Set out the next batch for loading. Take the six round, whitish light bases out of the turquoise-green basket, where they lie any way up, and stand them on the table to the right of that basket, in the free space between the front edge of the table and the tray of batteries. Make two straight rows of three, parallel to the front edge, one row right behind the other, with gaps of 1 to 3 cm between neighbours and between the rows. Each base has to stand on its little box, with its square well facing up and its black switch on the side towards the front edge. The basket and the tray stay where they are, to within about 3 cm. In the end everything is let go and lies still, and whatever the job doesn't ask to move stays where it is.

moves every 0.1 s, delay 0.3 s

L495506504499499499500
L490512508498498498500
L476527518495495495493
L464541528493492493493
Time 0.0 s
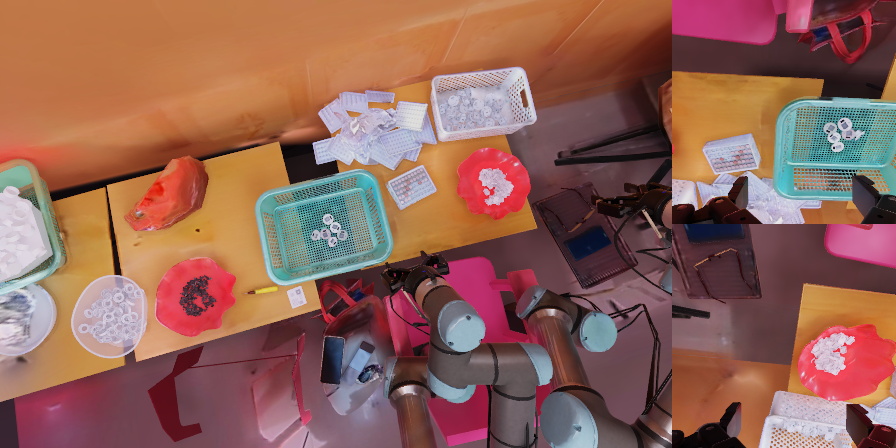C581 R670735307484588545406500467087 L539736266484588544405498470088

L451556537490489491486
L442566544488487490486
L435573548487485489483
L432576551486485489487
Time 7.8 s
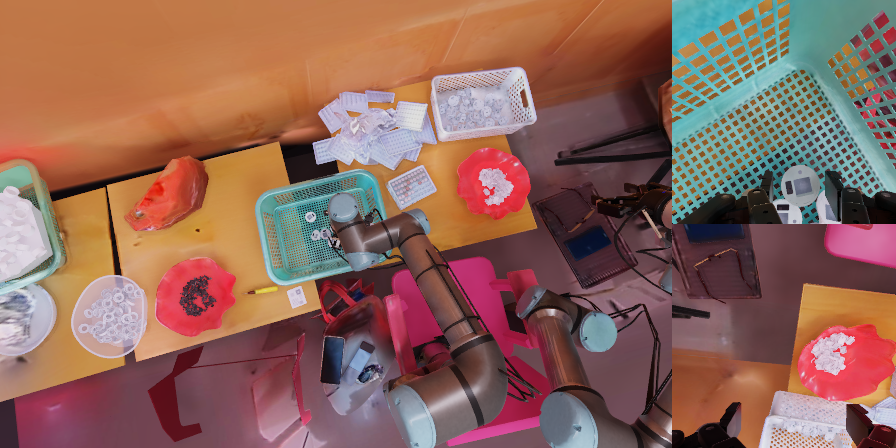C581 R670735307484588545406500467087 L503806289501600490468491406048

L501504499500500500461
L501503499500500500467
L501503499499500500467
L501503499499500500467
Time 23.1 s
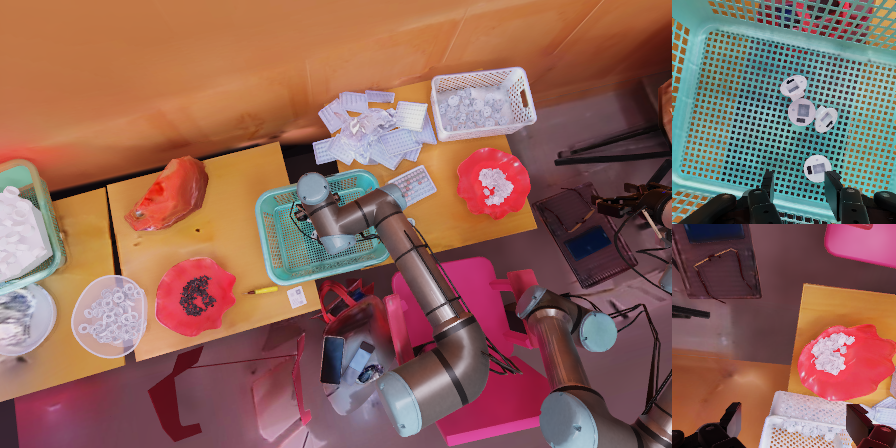C581 R670735307484588545406500467087 L482790306500600501412500453047

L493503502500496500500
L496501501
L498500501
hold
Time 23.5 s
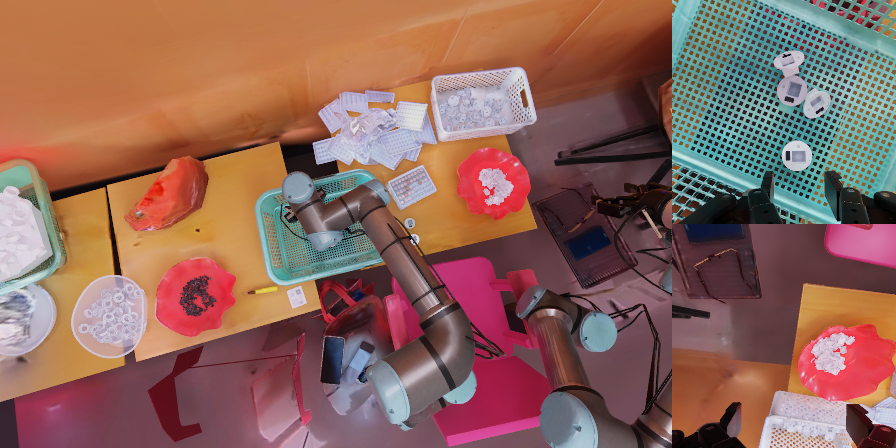C581 R670735307484588545406500467087 L475794307500600501420500440047

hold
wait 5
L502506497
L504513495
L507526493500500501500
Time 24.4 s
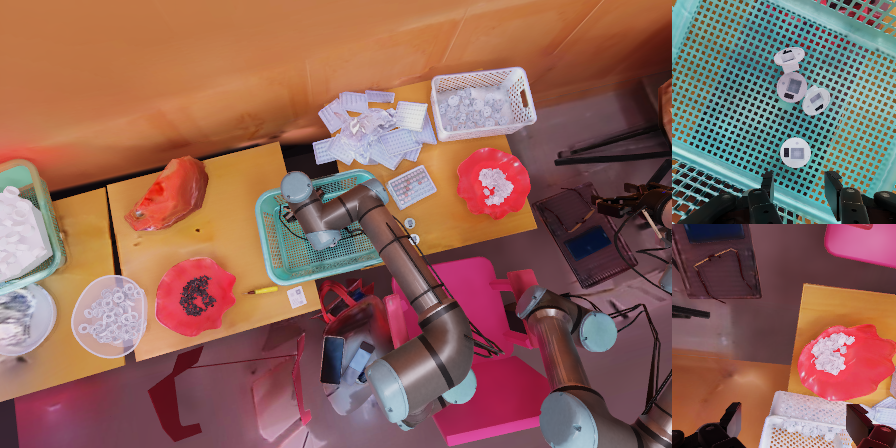C581 R670735307484588545406500467087 L474794308499600501421500438047

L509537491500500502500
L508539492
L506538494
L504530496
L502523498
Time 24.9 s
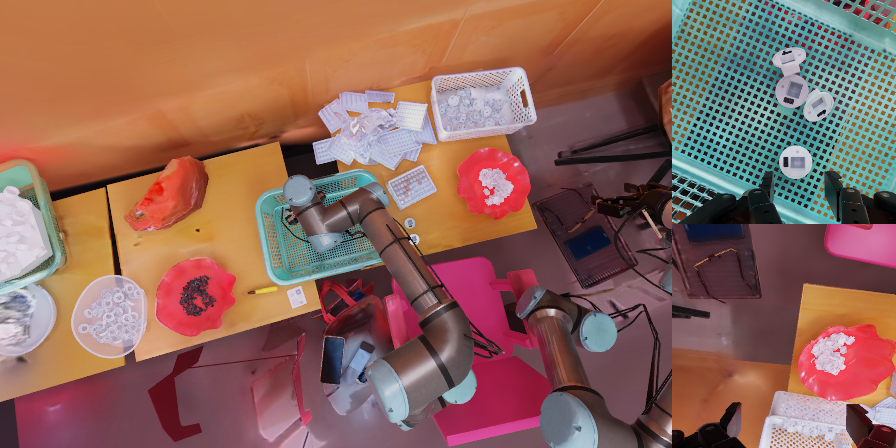C581 R670735307484588545406500467087 L475799306499600500422499438047

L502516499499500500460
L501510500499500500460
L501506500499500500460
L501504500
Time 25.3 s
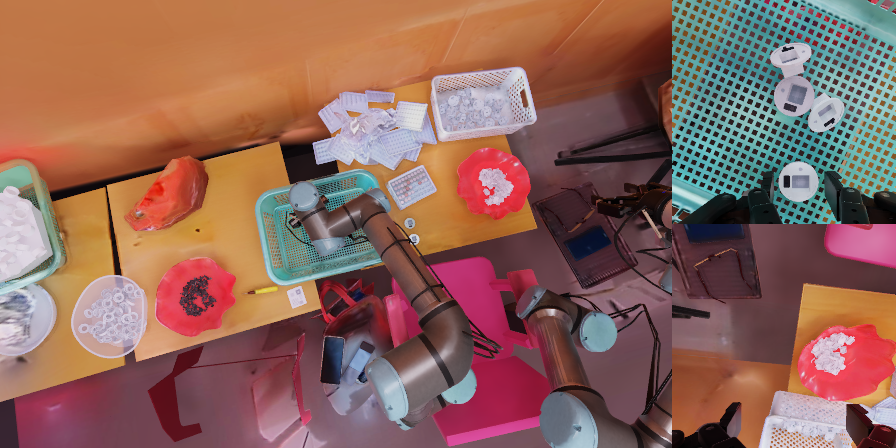C581 R670735307484588545406500467087 L476807305498600501422499438047

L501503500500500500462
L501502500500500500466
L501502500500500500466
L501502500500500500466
